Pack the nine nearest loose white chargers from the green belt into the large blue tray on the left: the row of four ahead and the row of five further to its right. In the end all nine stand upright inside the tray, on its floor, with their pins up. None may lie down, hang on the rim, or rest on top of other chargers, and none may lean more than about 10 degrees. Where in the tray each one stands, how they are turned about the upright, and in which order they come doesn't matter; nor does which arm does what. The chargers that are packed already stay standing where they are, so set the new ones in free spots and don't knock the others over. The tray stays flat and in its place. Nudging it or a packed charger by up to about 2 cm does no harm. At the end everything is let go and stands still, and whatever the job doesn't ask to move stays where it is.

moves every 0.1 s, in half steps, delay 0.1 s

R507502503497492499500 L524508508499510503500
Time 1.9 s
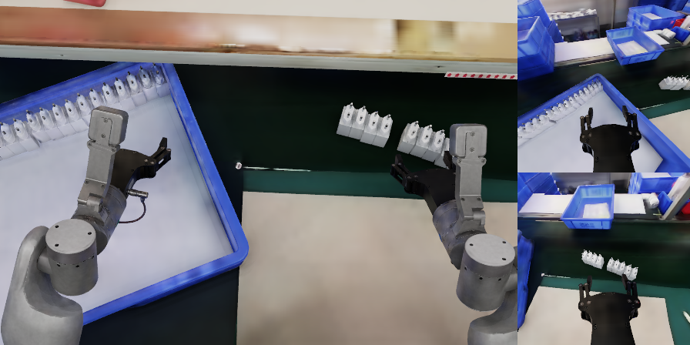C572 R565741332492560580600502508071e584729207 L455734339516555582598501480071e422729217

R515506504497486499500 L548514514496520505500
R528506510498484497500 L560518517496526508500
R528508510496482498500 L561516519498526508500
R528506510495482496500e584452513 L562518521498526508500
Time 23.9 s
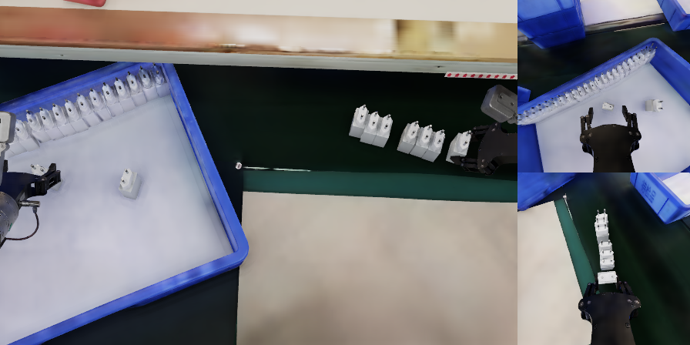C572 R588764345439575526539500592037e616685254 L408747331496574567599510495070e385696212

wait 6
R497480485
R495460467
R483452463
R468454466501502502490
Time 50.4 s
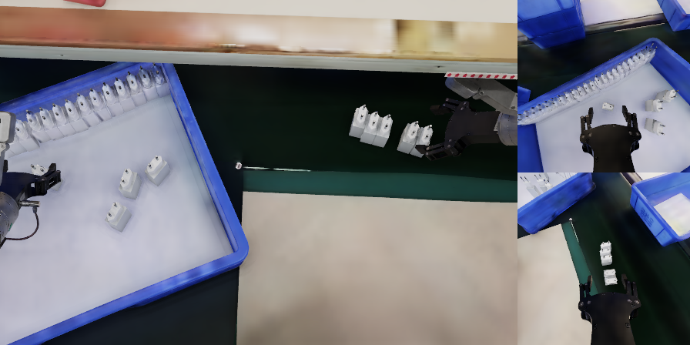C572 R572752349438574527540500592070e617678255 L408746331496574567599510495070e385696212

R516502502
R514502503
R514502503
R514504503
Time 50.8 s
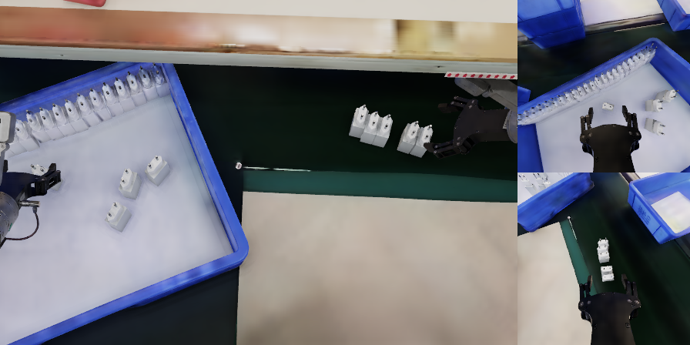C572 R575752350439574527540500592070e616678256 L408746331496574567599510495070e385696212

R511504502
R506502501
hold
hold
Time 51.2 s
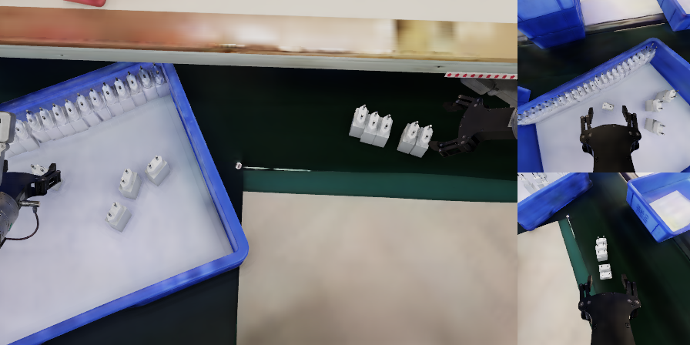C572 R577752351439574527540500591070e616679256 L408746331496574567599510495070e385696212

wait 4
R496522501
R493544500
R490564499
R490568499
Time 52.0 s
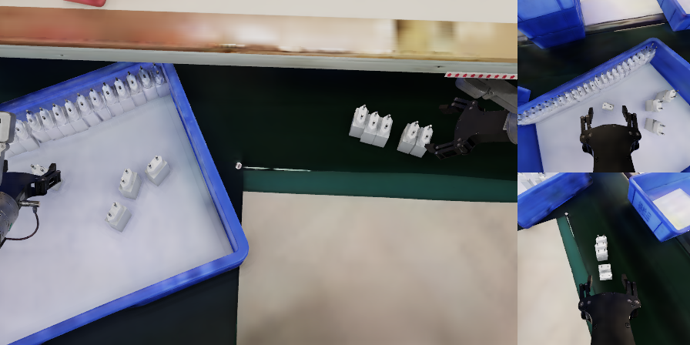C572 R576757351439574527540500592070e614681258 L408746331496574567599510495070e385696212

R492568498
R493568497
R494558499
R494546499
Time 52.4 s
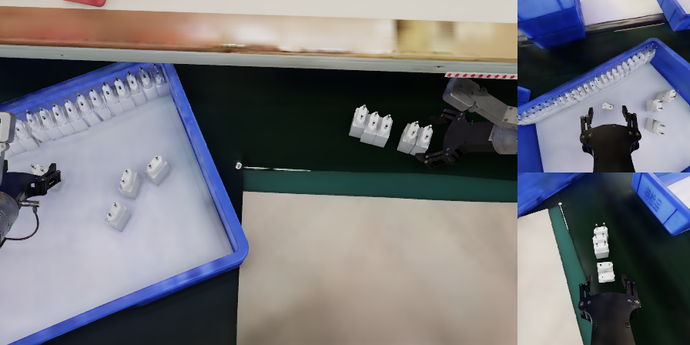C572 R575769351439574527540500592070e609686261 L408746331496574567599510495070e385696212

R496526498498502501460
R498512497498502501460
R500504500500500500460
R500502500500500500470
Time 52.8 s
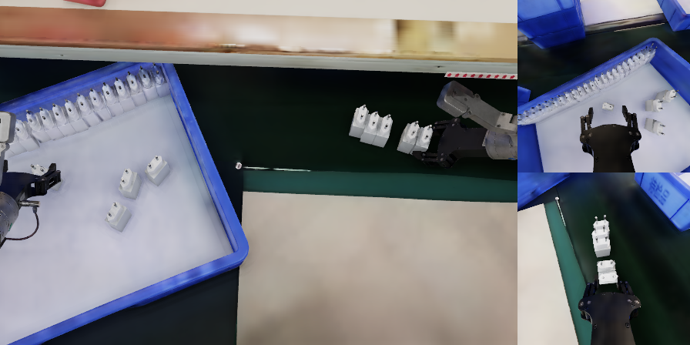C572 R575774351438574526540501592038e607689262 L408746331496574567599510495070e385696212

R500500500500500500475
R500500500500502500475
R500500500500500500475
R505484497
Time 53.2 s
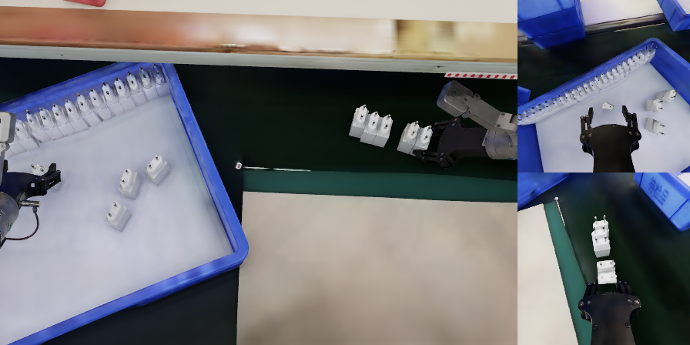C572 R575774351439574527540500592036e607688262 L408746331496574567599510495070e385696212

R511464495
R517448496
R518440498
R510460501
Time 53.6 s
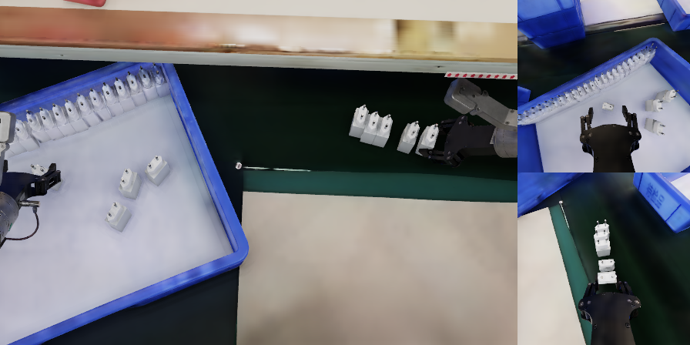C572 R576768350439575526540501592036e610686260 L408746331496574567599510495070e385696212

R504482502
R500496500
R501496502
R501496502
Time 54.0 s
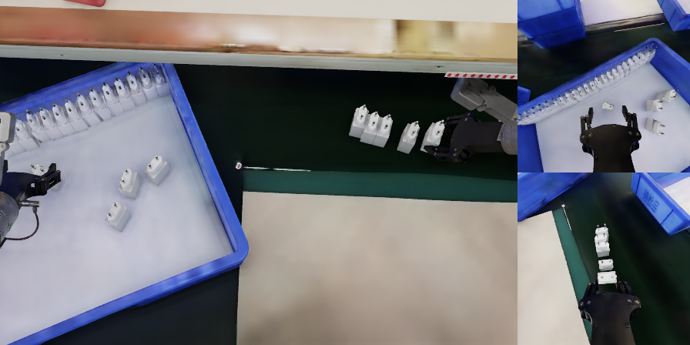C572 R577764350438574526540501592036e613683258 L408746331496574567599510495070e385696212

R501496502
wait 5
R496480483
R495462467
R484452462
R471454464
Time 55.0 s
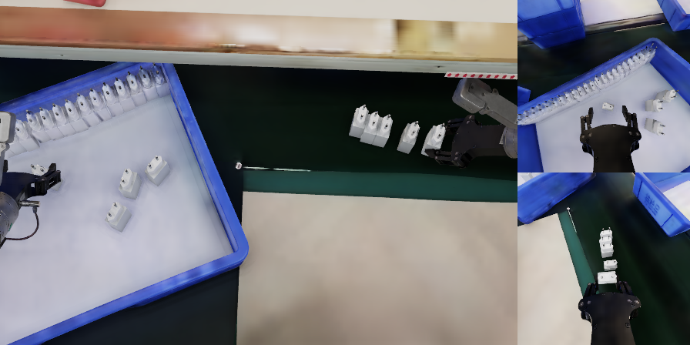C572 R576759346439574526540501592036e617681254 L408746331496574567599510495070e385696212

R449464471500502500490
R441474480
R431480484
R431482486
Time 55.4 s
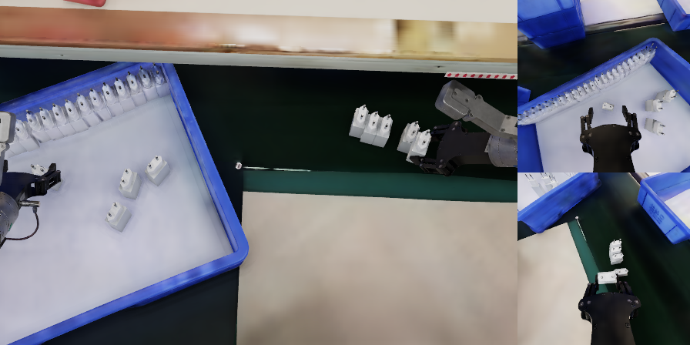C572 R566753341439575527541501591036e621677248 L408746331496574567599510495070e385696212

R429484488
R430484489503500501490
R427486489
R427488484
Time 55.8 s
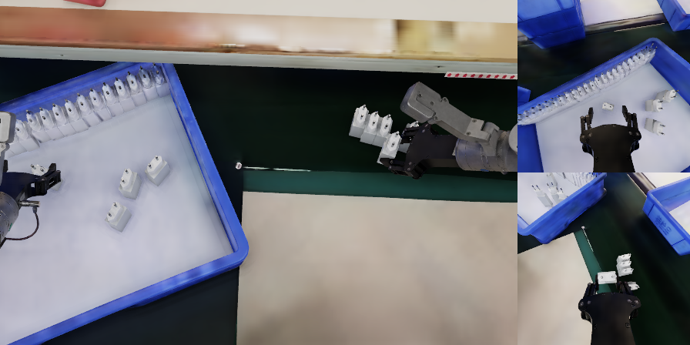C572 R553750339439575528542500591036e621677249 L408746331496574567599510495070e385696212

R427490484498500501490e491520508
R425490485e488524511
R424496484
R423496482500500500490
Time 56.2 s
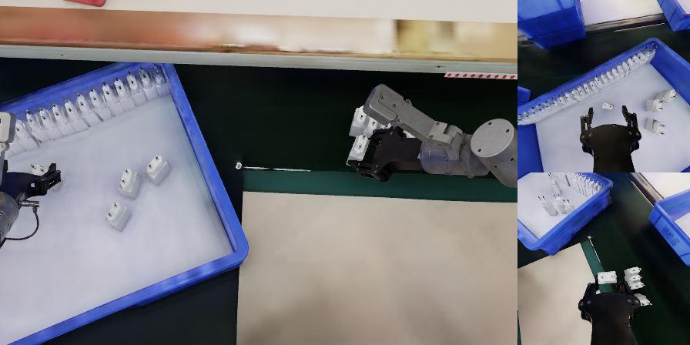C572 R539747337440575528543500590036e619680250 L408746331496574567599510495070e385696212

R424494484
R424492484
R425494485
R424494484499500503490
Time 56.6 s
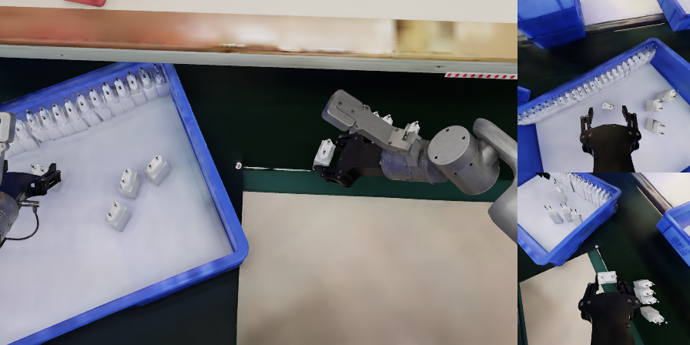C572 R525746334440575529543500590036e616683254 L408746331496574567599510495070e385696212

R423494482
R424496484
R424496484500500500490
R424494484e460536522
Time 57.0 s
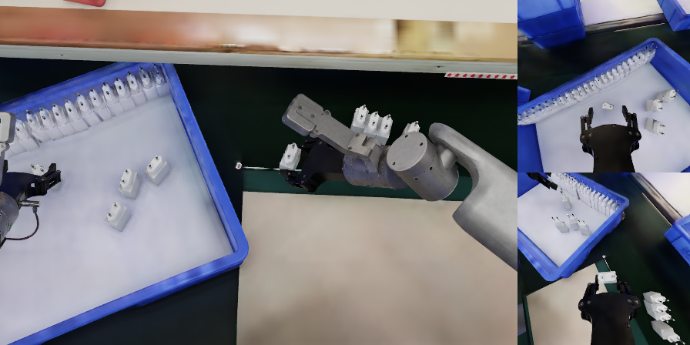C572 R511745332440574530544500590036e610687259 L408746331496574567599510495070e385696212

R422494480e457538522
R422498480
R422498480498500501490
R423498482
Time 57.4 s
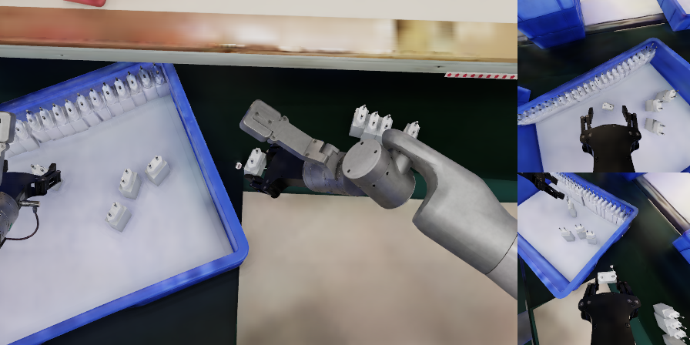C572 R497743330441575530545499589036e602693264 L408746331496574567599510495070e385696212

R421498483
R424500484
R424500484498500501490
R424500484
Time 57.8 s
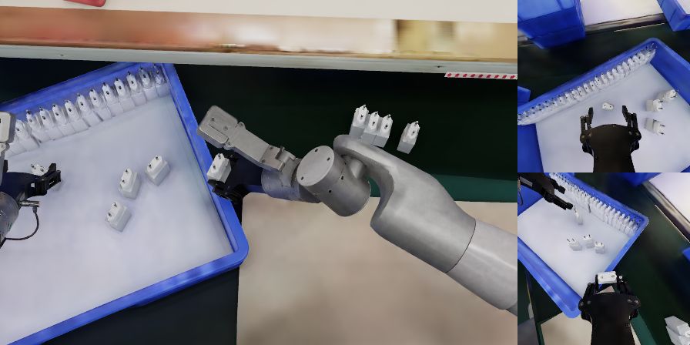C572 R483743327441575530545499589036e592698268 L408746331496574567599510495070e385696212

R423502482e446506524
R423502482498502501490e446500524
R426504487
R425508485
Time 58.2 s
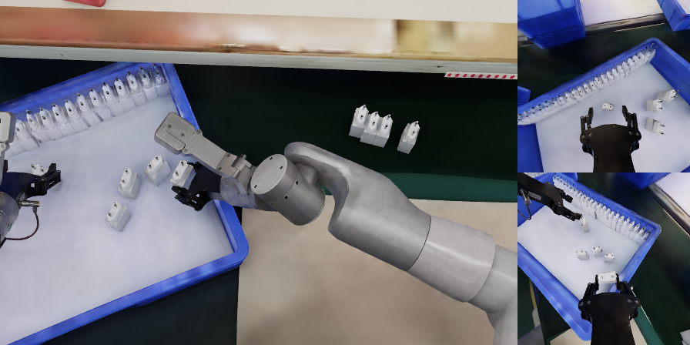C572 R469743325441575531547500588036e581700272 L408746331496574567599510495070e385696212

R431524484
R436536483
R449552486
R459562489e468504502
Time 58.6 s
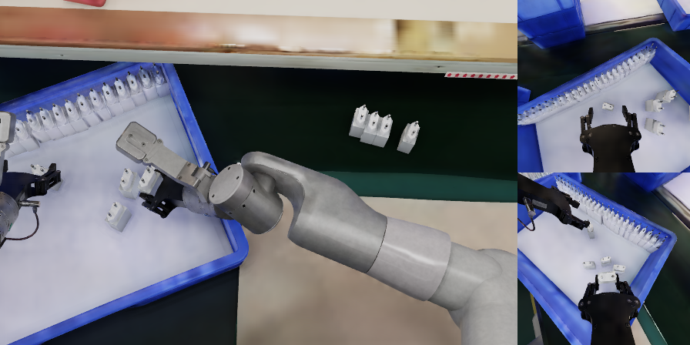C572 R456748323441574531547500589036e570702274 L408746331496574567599510495070e385696212

R476572490e478506500
R488572496
R495568496
R497566495
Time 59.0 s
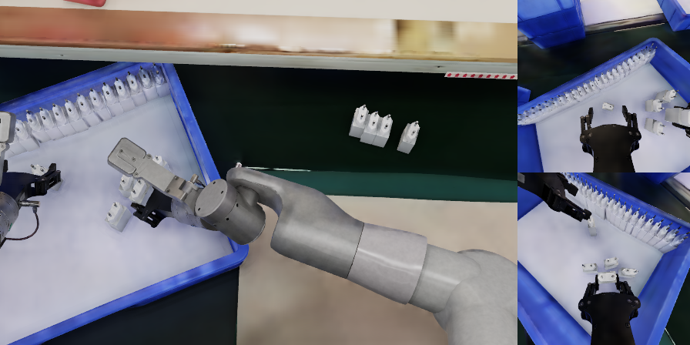C572 R452761322441574531546500589036e565704273 L408746331496574567599510495070e385696212

R497550495
R498538494
R498520494500500500514
R499510496500500500514
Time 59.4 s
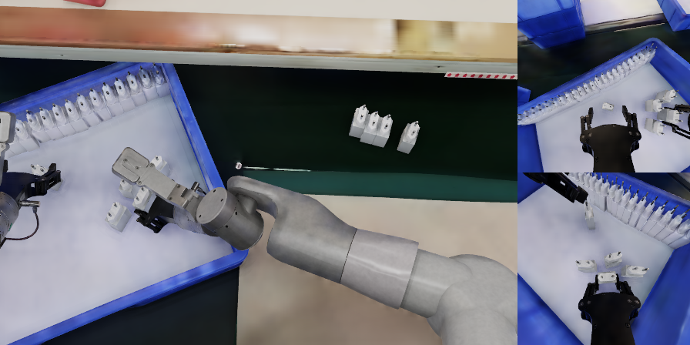C572 R451769322441574531546500589037e564706272 L408746331496574567599510495070e385696212

R498504497500500500512
hold
hold
hold
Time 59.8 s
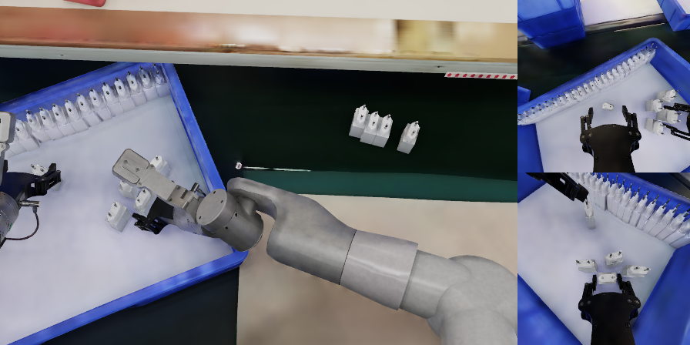C572 R451769322441574531546500589049e564706272 L408746331496574567599510495070e385696212

hold
R503478498
R505454497
R509424499
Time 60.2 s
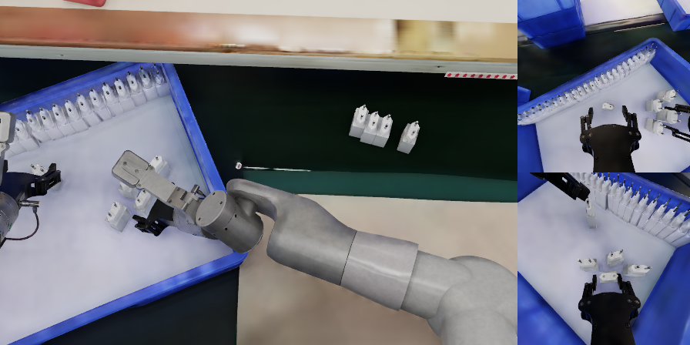C572 R452768321441575530546500589049e564706272 L408746331496574567599510495070e385696212

R512410499
R514406500
R514408500
R511444502
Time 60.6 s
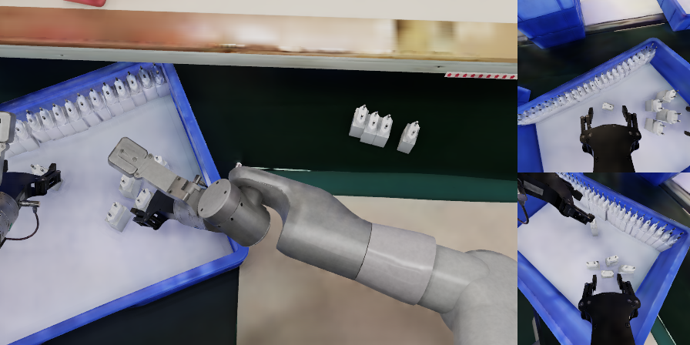C572 R454752320441575530546501589049e568703274 L408746331496574567599510495070e385696212

R502478503
R503498501
hold
hold
R527498508500500500522
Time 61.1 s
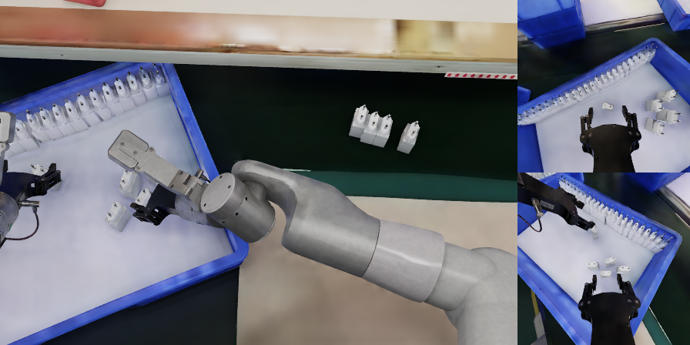C572 R455747320441575531546500589049e570702274 L408746331496574567599510495070e385696212

R552498516500500500522
R569500524500500500515
R572498524
R574500525502498499500e565466497
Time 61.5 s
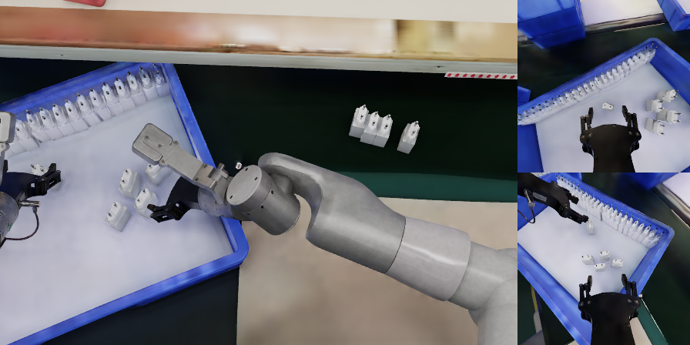C572 R464747323440574530546501589070e578700273 L408746331496574567599510495070e385696212

R573500523e563464496
R576498523
R575498522502498499500
R573500523
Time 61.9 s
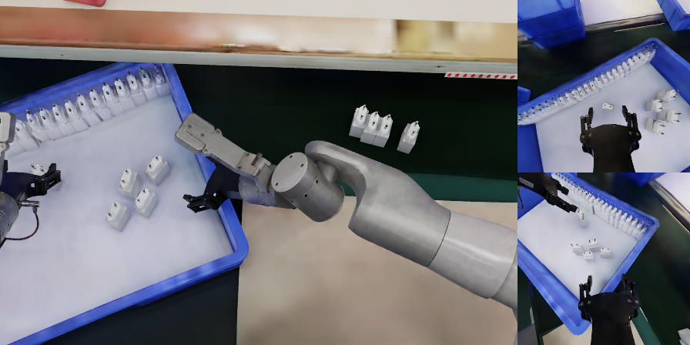C572 R478747326440574529544501590070e590694272 L408746331496574567599510495070e385696212

R574502525
R573502523
R574502520500498500500
R574502520
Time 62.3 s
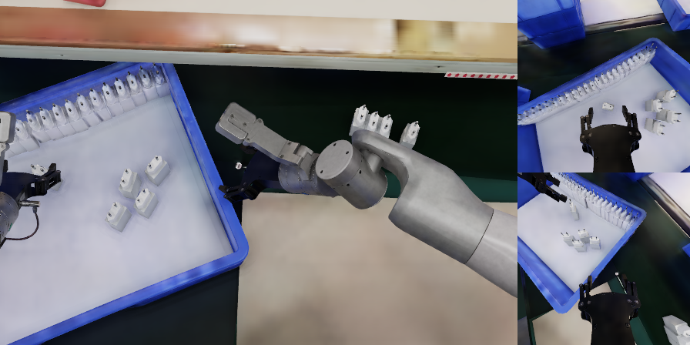C572 R492747330439574528543501590070e599689268 L408746331496574567599510495070e385696212

R577506525
R574506525502500499500
R573506523501498497500
R575506522
